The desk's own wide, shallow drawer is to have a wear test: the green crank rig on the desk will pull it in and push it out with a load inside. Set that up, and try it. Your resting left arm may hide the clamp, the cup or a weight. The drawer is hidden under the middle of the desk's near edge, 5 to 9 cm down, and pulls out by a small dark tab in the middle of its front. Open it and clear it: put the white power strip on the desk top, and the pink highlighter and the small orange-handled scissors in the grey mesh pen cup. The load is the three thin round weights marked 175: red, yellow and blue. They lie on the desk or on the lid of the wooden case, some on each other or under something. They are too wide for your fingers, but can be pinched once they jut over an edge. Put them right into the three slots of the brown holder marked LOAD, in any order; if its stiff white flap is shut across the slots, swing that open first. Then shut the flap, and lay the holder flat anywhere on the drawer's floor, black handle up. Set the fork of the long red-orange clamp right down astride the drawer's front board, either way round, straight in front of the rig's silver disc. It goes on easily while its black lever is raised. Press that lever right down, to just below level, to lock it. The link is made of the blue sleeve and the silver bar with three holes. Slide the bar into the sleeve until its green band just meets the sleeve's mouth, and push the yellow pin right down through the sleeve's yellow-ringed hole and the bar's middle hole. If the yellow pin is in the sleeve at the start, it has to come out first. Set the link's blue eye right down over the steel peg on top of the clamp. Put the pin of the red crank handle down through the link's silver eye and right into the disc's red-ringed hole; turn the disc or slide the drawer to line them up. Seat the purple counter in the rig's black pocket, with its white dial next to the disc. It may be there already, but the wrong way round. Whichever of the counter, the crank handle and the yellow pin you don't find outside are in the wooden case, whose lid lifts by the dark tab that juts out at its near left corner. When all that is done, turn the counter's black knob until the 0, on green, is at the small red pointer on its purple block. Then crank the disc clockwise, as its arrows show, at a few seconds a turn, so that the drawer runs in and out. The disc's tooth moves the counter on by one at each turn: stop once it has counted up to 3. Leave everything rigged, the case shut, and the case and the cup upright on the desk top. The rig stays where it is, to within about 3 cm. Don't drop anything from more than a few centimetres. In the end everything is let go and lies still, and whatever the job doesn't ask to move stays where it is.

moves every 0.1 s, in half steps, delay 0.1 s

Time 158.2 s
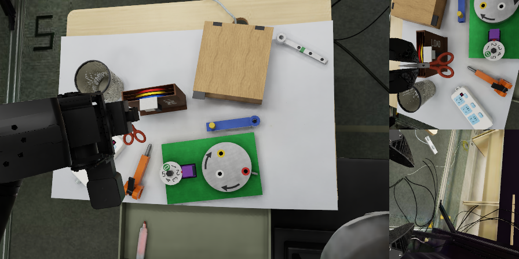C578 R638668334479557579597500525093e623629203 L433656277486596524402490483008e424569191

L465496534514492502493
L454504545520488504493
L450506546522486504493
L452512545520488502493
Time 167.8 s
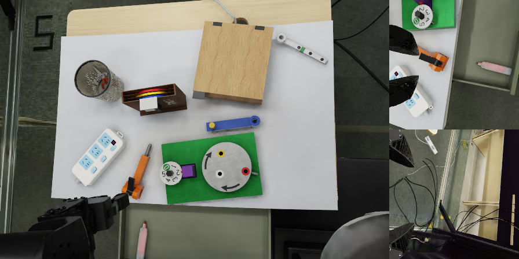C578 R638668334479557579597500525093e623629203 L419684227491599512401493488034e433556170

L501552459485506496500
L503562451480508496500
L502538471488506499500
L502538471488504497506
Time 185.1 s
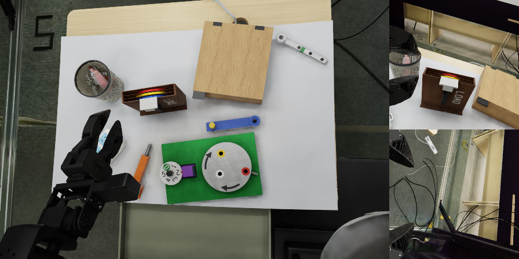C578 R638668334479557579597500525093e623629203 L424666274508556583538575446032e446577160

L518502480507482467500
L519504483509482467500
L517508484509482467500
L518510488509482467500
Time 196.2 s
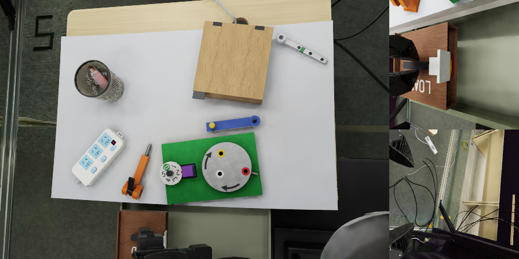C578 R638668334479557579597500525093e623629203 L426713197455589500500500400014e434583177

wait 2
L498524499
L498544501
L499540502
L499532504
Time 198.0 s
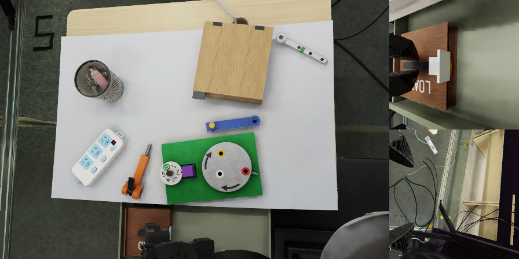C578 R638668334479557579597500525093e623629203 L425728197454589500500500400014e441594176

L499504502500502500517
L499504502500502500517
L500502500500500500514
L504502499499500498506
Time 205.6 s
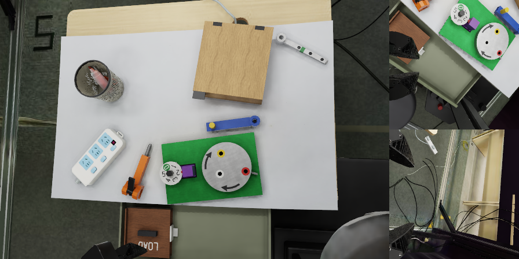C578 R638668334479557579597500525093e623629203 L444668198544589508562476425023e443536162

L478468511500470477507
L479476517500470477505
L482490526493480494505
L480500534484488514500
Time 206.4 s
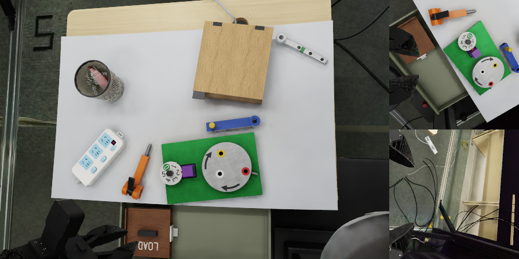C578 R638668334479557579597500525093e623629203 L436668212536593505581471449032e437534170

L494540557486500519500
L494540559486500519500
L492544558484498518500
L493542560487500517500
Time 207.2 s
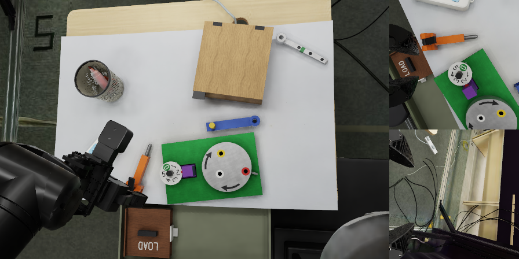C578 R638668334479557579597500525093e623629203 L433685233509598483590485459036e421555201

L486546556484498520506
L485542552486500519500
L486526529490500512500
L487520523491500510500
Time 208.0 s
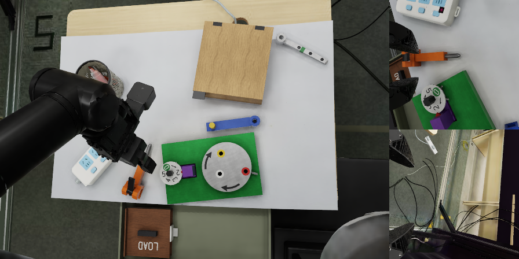C578 R638668334479557579597500525093e623629203 L430697247492595469593496463041e423567232

L492510508496500507500
L494508507496500505500
L493508504
L492508506496498505500
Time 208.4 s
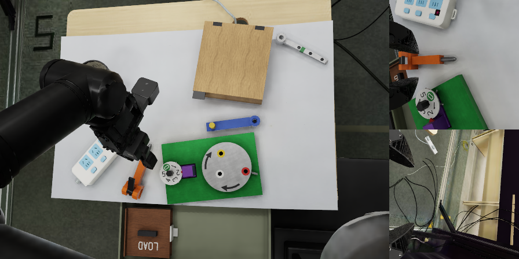C578 R638668334479557579597500525093e623629203 L429699249489594467593498464041e425569238

L492508506496498505500e511504526
L494508507
L493502504
L494500500
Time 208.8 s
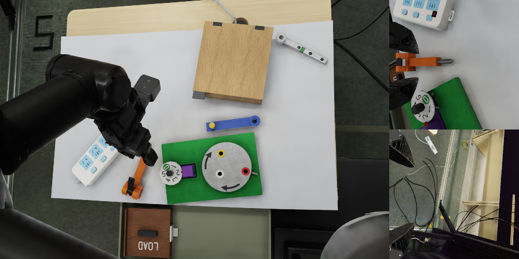C578 R638668334479557579597500525093e623629203 L429700250488593465593499464041e427570242

L496500501
L496500499
L496500499
L496500499
L496500499
L496500499
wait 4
L491522493499498502500
L484540489
L485542479496498501500
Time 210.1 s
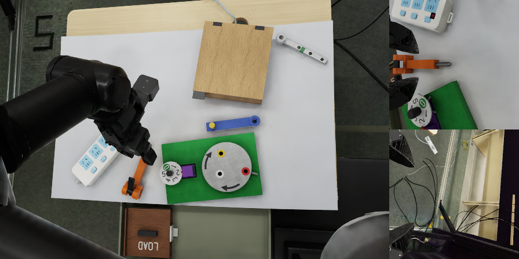C578 R638668334479557579597500525093e623629203 L427705249487593465594500466041e428572243

L492524485
L496520491
L498524493
L496524491
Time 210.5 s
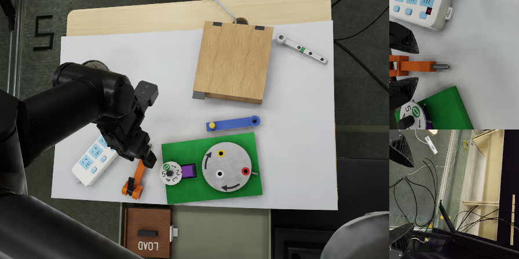C578 R638668334479557579597500525093e623629203 L426709248487593465594500466041e429574245

L498512493
L500510494
L501512496
L502512494
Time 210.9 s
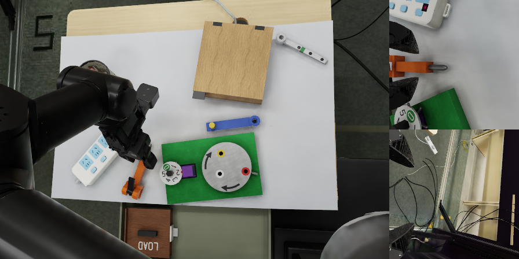C578 R638668334479557579597500525093e623629203 L425712247487593464594500466041e430576246

L502512494
L500512494
L500512494
L501508496
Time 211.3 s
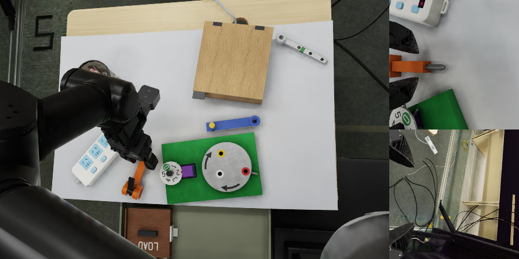C578 R638668334479557579597500525093e623629203 L425714247487593464594500466041e431577247

L501504496500500500466
L501502496500500500466
L501502496500500500475
L501500496500500500489
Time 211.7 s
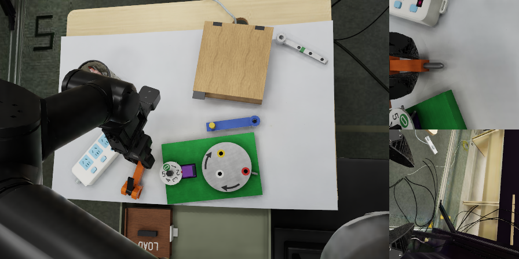C578 R638668334479557579597500525093e623629203 L425714247487593465594500466020e431578247

L501500496500500500489
L501500496500500500489
hold
hold
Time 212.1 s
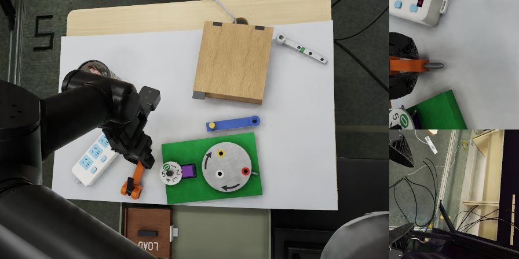C578 R638668334479557579597500525093e623629203 L425714247486593465594501466020e431578247

hold
hold
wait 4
L502462501
L502422501
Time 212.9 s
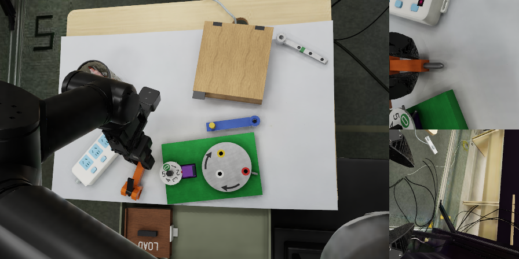C578 R638668334479557579597500525093e623629203 L425712245486592464594500465020e430576245

L518416503498504491490
L535430500496510484490
L552450492491518479490
L562466486491522474490
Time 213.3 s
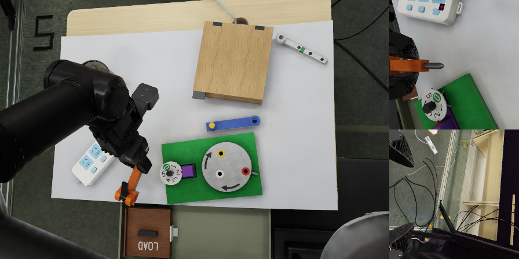C578 R638668334479557579597500525093e623629203 L431697244492592461591490459020e425569239

L544482492494514484490
L539482486492514485490
L551476481488520478490
L543482487492514483490
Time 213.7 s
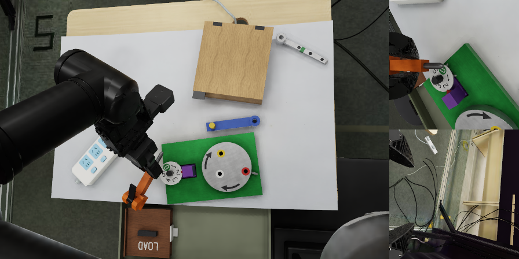C578 R638668334479557579597500525093e623629203 L441693240501589455582474450020e425567239

L543482489492514483490
L553476482489520478490
L541482487492514483490
L541482487492516483490
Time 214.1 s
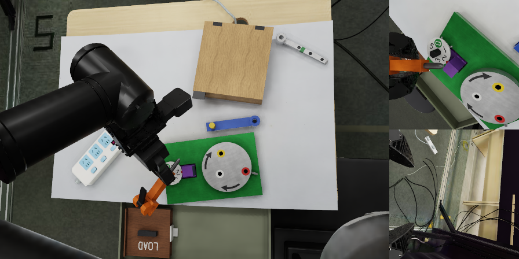C578 R638668334479557579597500525093e623629203 L451689237508585449571459443020e425566240

L552478484489520478490
L545484488492514483490
L539484486492516483490
L552478477488522476490
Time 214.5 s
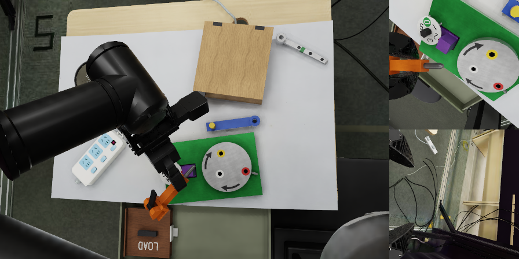C578 R638668334479557579597500525093e623629203 L461685233513580442557446438020e426566241

L540484484492516483490
L533488480492514485490
L542486470489520478490
L549486460487526471490
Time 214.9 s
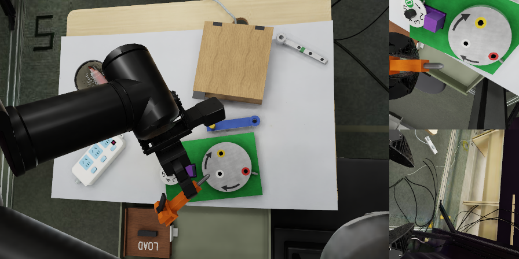C578 R638668334479557579597500525093e623629203 L468682229516575436543436436020e427566243

L544488456487526471490
L532492459491524473490
L523496463494524471490
L516498465496524472490
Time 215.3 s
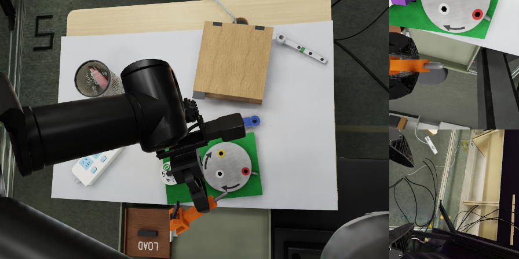C578 R638668334479557579597500525093e623629203 L476681222519567428515426435020e427567244

L512500464496522470490
L513500460496522470490
L509502461496522472490
L507504460496524472490
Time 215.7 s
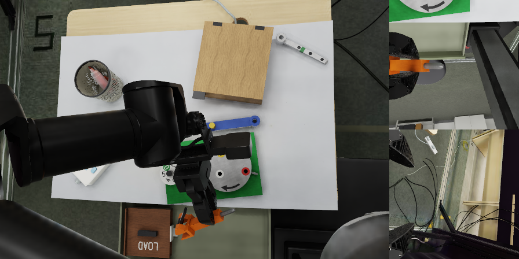C578 R638668334479557579597500525093e623629203 L480681215521561424487424436020e427568243

L505506460496524472490
L504508457496524472490
L502510457496524472490
L500510454496524472490
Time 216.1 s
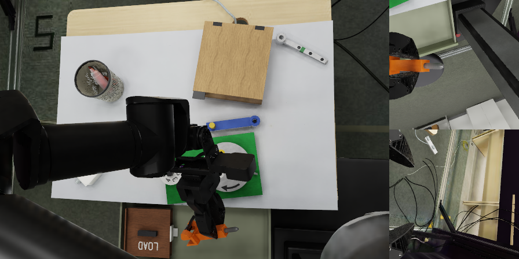C578 R638668334479557579597500525093e623629203 L482682207520555419459429442020e428571244

L500510454496524472490
L500510456498524470490
L500510456498524470490
L500512456496524472490
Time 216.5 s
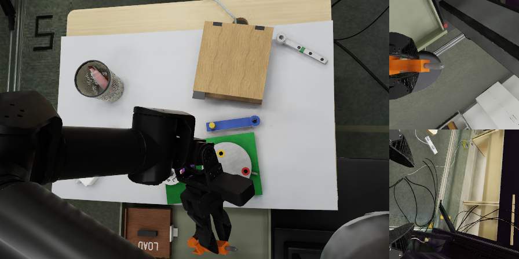C578 R638668334479557579597500525093e623629203 L483684198518549415435441452020e431576247

L500512456496524472490
L499512458497524472490
L501512459498524470490
L503512459498524470490
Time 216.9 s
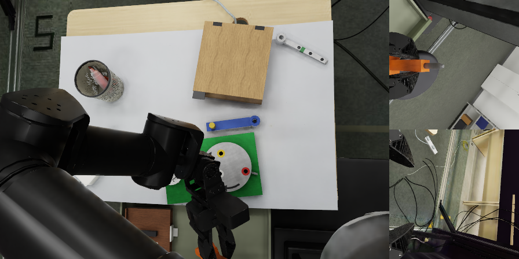C578 R638668334479557579597500525093e623629203 L484685189513544411416457466020e436583250

L503512459498524470490
L503512459496524470490
L503512459496524470490
L503512459498524470490
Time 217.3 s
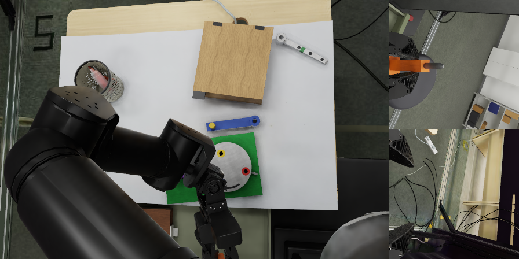C578 R638668334479557579597500525093e623629203 L484688180507540409404477482020e442591253

L505512460498524470490
L506516464498524470490
L506520471497524472490
L503526482498514485490
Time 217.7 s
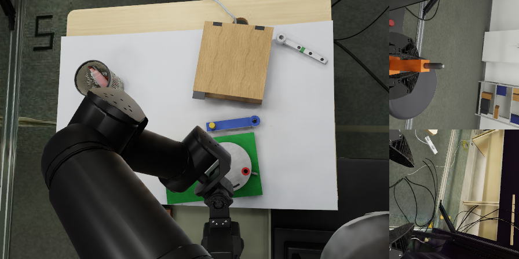C578 R638668334479557579597500525093e623629203 L485690173500538407400498499020e448598254

L503528490
L499526496
L501514498
L499512502
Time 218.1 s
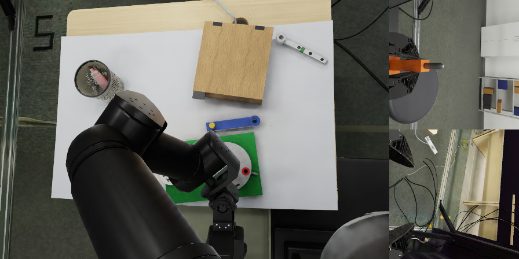C578 R638668334479557579597500525093e623629203 L486695171499537407400500501020e453603254

L499514502
L499516502
L499514502
L499512502
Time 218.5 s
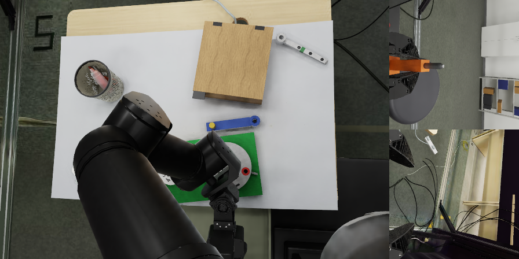C578 R638668334479557579597500525093e623629203 L486697171499537407400500501020e454604253

L499512502
L499512502
L499508502
hold
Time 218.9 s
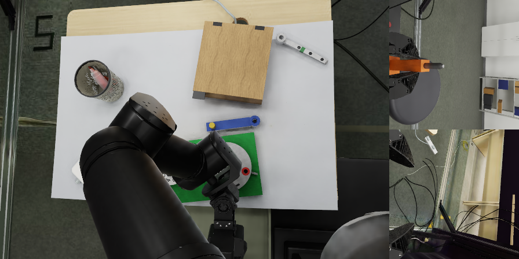C578 R638668334479557579597500525093e623629203 L486699171499537407400500501020e456606253

hold
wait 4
L499506502
L501510504
L501522502
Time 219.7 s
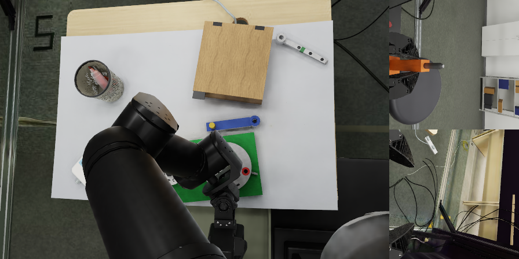C578 R638668334479557579597500525093e623629203 L486700172499537407400500501020e457607253

L502530501
L498532499
L498528499
L498522499
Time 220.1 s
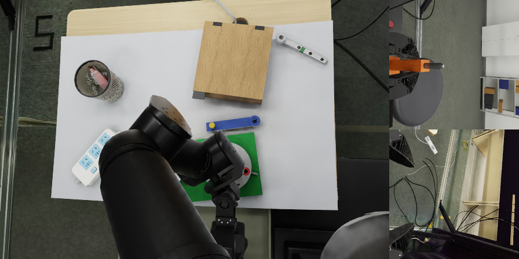C578 R638668334479557579597500525093e623629203 L486705171499537407400500501020e461611252

L499520504
L501518504
L501518504
L499512504
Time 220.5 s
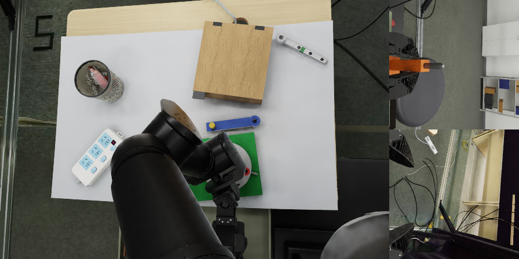C578 R638668334479557579597500525093e623629203 L486708171499537407400500501020e464613250

L499512504
L499514504
L501516502
L501514502
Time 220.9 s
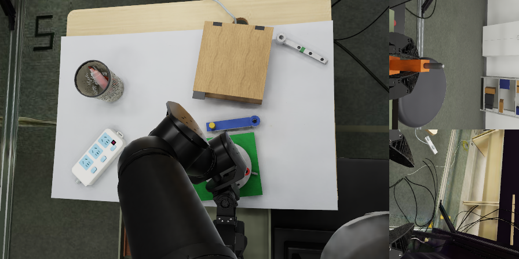C578 R638668334479557579597500525093e623629203 L486710171499537407400500501020e466615250

L501510504
L499506504
L499504504
hold
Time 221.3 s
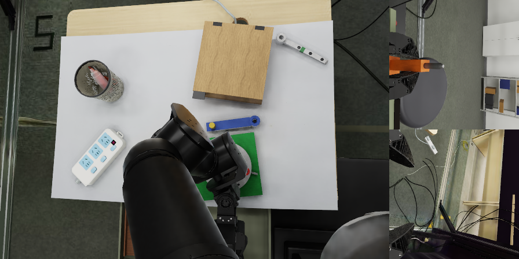C578 R638668334479557579597500525093e623629203 L486711171499537407400500501020e468616249

hold
hold
L499502502502500499521
L499502502502500499521
L500498500500498500517
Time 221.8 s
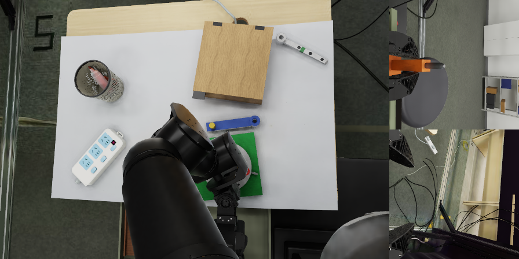C578 R638668334479557579597500525093e623629203 L486712172499538408400501501033e467616249

L501498498500500500506
hold
hold
L498498499
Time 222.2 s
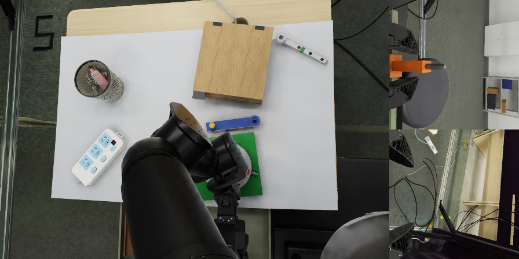C578 R638668334479557579597500525093e623629203 L486712172499538408400501501039e467615249

L498498499
L499498498
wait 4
L499466527
L499436554
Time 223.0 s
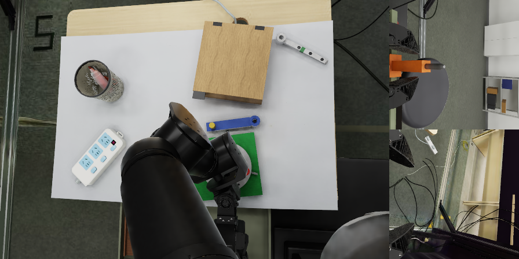C578 R638668334479557579597500525093e623629203 L486709173499538407400500502039e464612251

L500414546500498500486
L499402518500498500486
L498394499498500499477
L502394499499500498483
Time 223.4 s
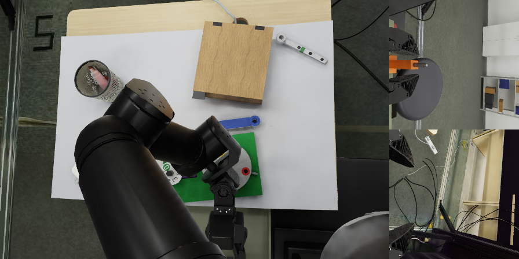C578 R638668334479557579597500525093e623629203 L485691179499538408400499501024e452598257

L502394499501500498476
L502394501500498500483e431424479
L504436499499498498492e458456480
L504480499
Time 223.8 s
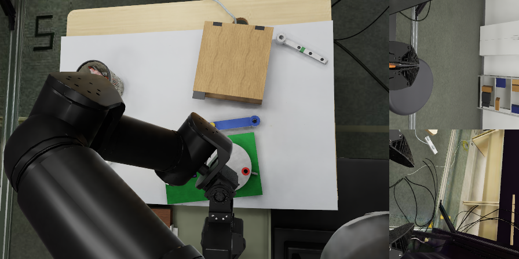C578 R638668334479557579597500525093e623629203 L486672179499538407400500501000e441585256

hold
hold
L494500498e495496496
L478498496504502501500e485488487
L458496492508504502500e468474472
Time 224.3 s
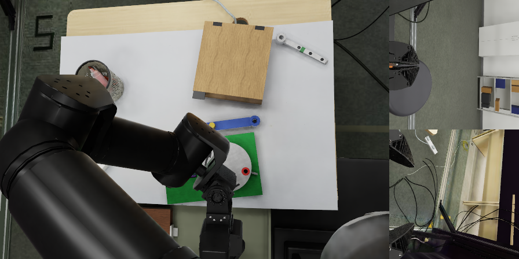C578 R638668334479557579597500525093e623629203 L484672179499539408400500502000e438583253

L442490484510504501500e454462456
L436488478514504502500e447454439
L435488471516504500500e443450422
L447490468519504499500e446450406
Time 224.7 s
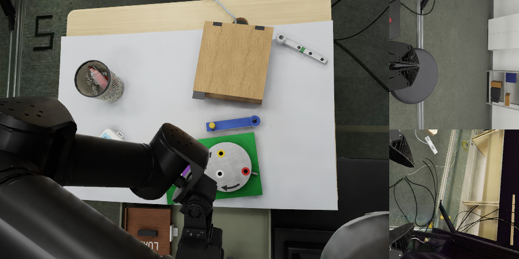C578 R638668334479557579597500525093e623629203 L470671175494549413400499507000e429575242

L464494467523502498500e452452389
L488498470528500496500e462456375
L508506477531498494500e475464366
L532514490533496493500e491478362
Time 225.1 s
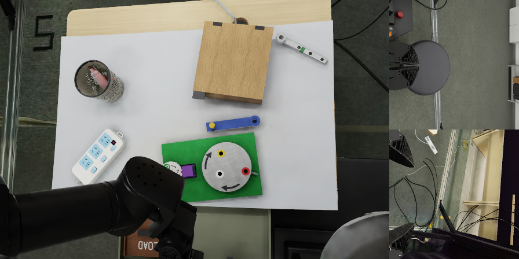C578 R638668334479557579597500525093e623629203 L465672170493568427400500509000e421566215

L544518506537496496500e504488362
L564520522537494494500e519502366
L571520537537492494500e528510377
L569518549537490496500e537514392
